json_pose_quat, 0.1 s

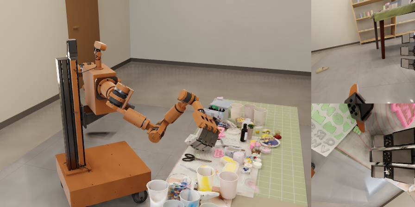R 316 -932 13, -25 34 -91, 90 42 -9, 28, tips -132 -58 127, -126 -88 123, -105 -117 124, -83 -142 111. L 425 432 -219, 93 -2 -36, 10 -95 31, 121, tips -132 37 143, -216 178 107, -192 209 104, -162 233 93. Base. Camera -611 -2298 860, 40 85 -34, 90 -43 0
{"right": {"position": [0.316, -0.932, 0.013], "rotation": [0.201, -0.532, -0.818, -0.079], "gripper": 0.028, "thumb": [-0.132, -0.058, 0.127], "index": [-0.126, -0.088, 0.123], "middle": [-0.105, -0.117, 0.124], "ring": [-0.083, -0.142, 0.111]}, "left": {"position": [0.425, 0.432, -0.219], "rotation": [0.101, 0.815, 0.128, 0.556], "gripper": 0.121, "thumb": [-0.132, 0.037, 0.143], "index": [-0.216, 0.178, 0.107], "middle": [-0.192, 0.209, 0.104], "ring": [-0.162, 0.233, 0.093]}, "base": [0.000, 0.000, 0.000]}

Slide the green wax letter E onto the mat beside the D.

{"right": {"position": [0.313, -0.930, 0.013], "rotation": [0.202, -0.533, -0.818, -0.079], "gripper": 0.027, "thumb": [-0.132, -0.058, 0.126], "index": [-0.127, -0.088, 0.124]}, "left": {"position": [0.425, 0.432, -0.218], "rotation": [0.101, 0.815, 0.129, 0.555], "thumb": [-0.131, 0.037, 0.143], "index": [-0.216, 0.177, 0.107], "middle": [-0.192, 0.209, 0.105], "ring": [-0.161, 0.233, 0.094]}}
